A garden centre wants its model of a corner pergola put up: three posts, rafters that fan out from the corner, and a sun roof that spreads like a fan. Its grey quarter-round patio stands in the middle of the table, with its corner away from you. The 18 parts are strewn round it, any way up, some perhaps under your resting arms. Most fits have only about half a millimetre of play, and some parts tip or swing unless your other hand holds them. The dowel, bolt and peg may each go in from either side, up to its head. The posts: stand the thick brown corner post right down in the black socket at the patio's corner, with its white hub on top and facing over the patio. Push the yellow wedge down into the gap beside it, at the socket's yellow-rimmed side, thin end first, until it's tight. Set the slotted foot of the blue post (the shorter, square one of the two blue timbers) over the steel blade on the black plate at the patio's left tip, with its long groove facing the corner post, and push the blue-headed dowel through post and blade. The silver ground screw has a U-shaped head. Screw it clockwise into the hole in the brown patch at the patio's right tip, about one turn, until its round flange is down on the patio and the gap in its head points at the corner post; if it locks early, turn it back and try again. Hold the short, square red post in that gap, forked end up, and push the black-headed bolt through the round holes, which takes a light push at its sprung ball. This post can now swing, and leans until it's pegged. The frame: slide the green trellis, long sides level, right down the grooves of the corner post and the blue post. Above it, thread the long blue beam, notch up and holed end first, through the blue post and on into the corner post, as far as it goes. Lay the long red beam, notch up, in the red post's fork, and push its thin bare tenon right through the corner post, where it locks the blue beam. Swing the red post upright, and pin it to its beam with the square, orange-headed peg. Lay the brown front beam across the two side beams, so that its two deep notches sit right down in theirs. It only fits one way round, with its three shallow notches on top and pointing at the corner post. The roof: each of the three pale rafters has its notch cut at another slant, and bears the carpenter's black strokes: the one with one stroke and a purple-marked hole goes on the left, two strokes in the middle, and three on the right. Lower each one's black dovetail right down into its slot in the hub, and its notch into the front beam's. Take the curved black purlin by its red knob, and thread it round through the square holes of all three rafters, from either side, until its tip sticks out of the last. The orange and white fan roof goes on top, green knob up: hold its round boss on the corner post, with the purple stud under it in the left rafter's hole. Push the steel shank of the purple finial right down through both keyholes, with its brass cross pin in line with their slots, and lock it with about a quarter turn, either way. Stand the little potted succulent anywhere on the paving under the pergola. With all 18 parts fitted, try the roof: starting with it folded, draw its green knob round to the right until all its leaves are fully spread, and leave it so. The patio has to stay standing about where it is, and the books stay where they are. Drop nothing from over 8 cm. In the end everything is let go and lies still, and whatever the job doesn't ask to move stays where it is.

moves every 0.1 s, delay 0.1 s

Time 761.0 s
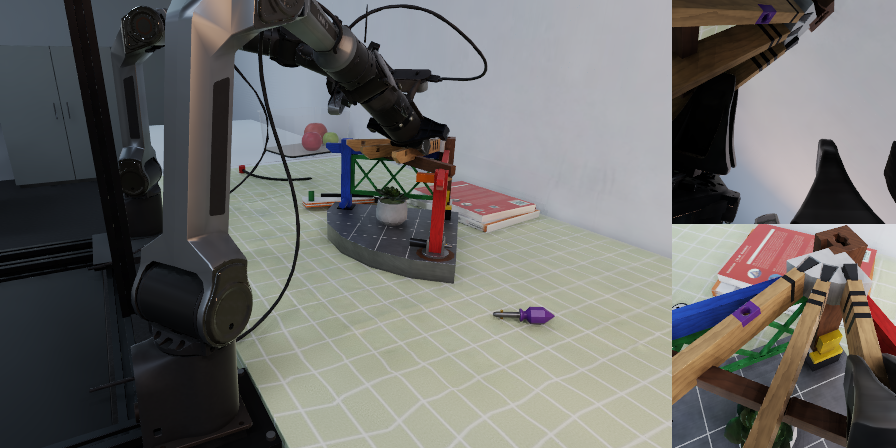C520 R539542456552557564578499438009 L532513472591536482539433563028

R500505500
R500505499
R500505499
R499505499
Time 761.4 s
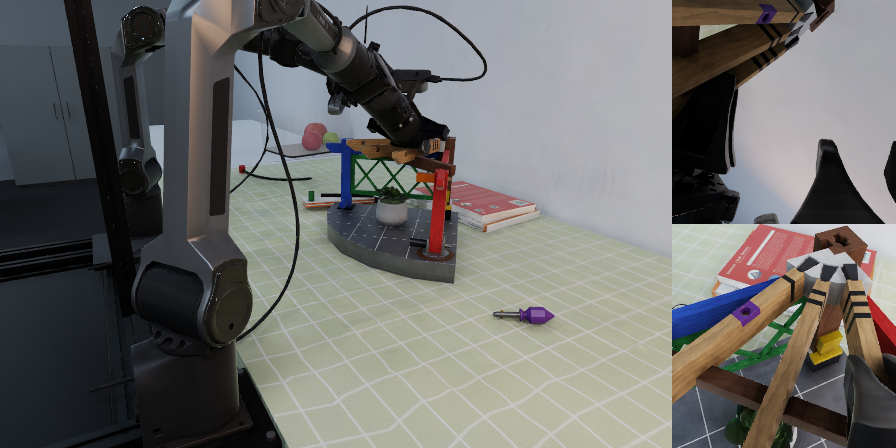C520 R539542456552556565578499438009 L532513472591536482539433563028

R500504500
R500504500
R500504499
R500504499
R500504500
R500504500
R500504499
R500504499
R500505499499501502492
R500505499
R500505499498500502492
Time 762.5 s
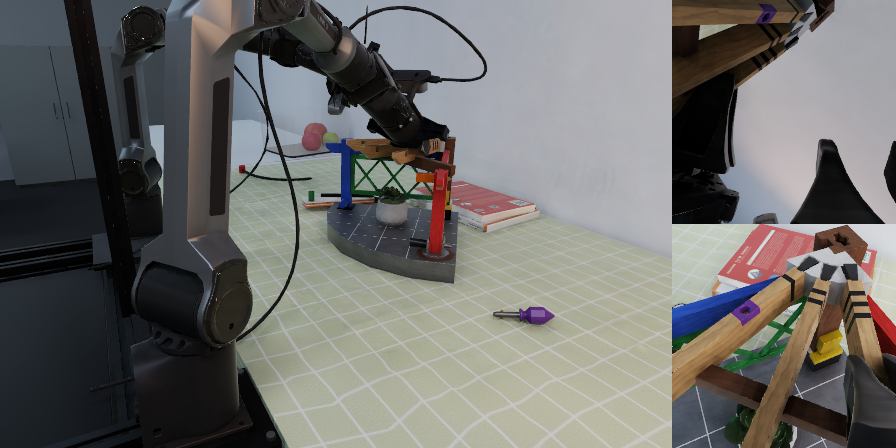C520 R539543456552556565578499438009 L532513472591536482539433563028

R501505499497500502492
R501504499497500502492
R501503499498501502492
R501503499
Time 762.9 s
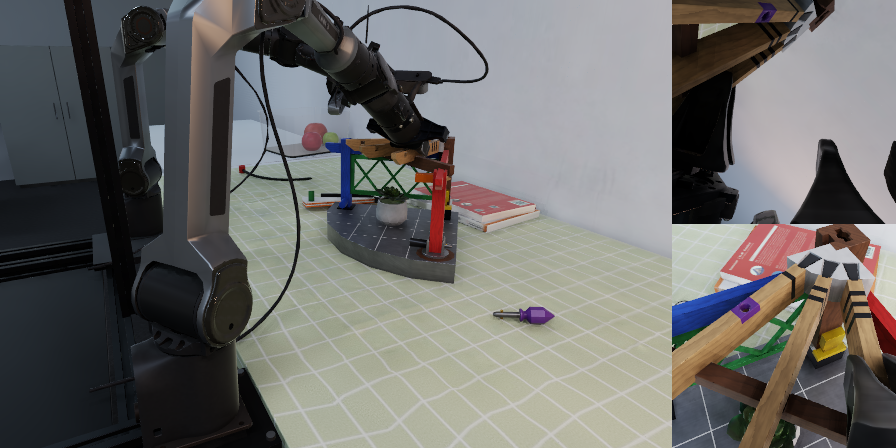C520 R539543456550557565579500438009 L532513472591536482539433563028

R501504499
R502504499
R502504499
R501504499
R501504499
R502504499
R502503499
R501504499
R501504499
R501504499
R501502499499501501514 L502503515503497499505
R500500499500500500510 L504505530507494498505
R500499499501500500506 L506507541509491498500
